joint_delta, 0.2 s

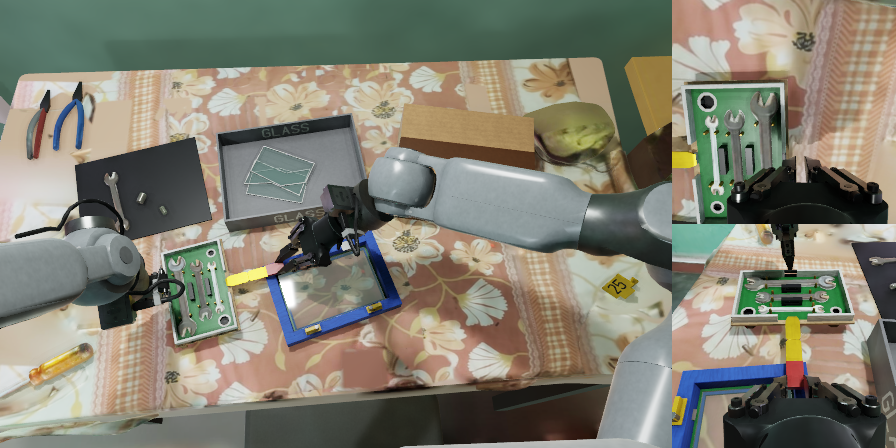R joints 29 60 -83 90 60 -16 -41, 425 117 39, -16 65 -74, 97 24 0, 20. L joints -84 -57 152 -120 13 -16 21, 371 330 40, 10 3 -99, -24 97 1, 11. Camera 117 26 916, 41 -1 -91, -4 -100 0

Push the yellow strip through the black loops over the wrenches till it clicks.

R500500500500500500500480 L514518487502509506517499
